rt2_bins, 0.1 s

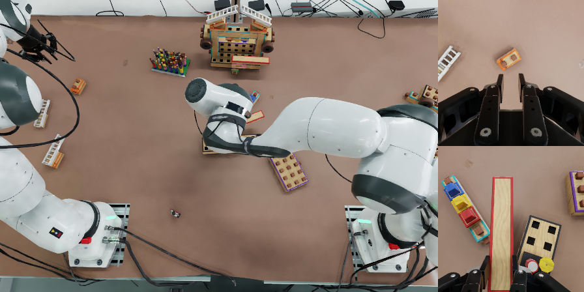R 361 14 110, 15 -33 -93, -92 -39 -1, 31. L 583 708 210, 8 1 -100, 64 -77 5, 23. Camera -49 58 1044, 33 1 -95, 1 -100 -1

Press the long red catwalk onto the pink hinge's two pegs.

0 128 128 128 128 128 122 255 128 128 128 128 128 128 190
